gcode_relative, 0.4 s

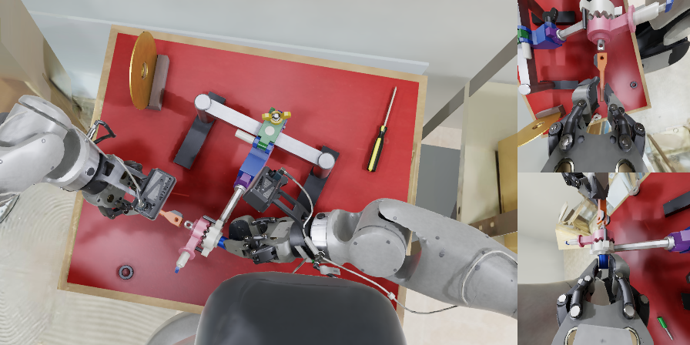R 246 79 172, -12 89 -44, 69 -25 -68, 18. L 285 221 172, -18 -54 -82, -94 33 -1, 7. Camera 179 26 1255, 16 2 -99, 13 -99 0

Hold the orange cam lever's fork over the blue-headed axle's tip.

T1 G91 G1 X0.0 Y0.0 Z0.0 A0.0 B0.0 C0.0 S0.0
T2 G91 G1 X-0.5 Y-4.2 Z-0.2 A-0.5 B-0.9 C-0.7 S0.0
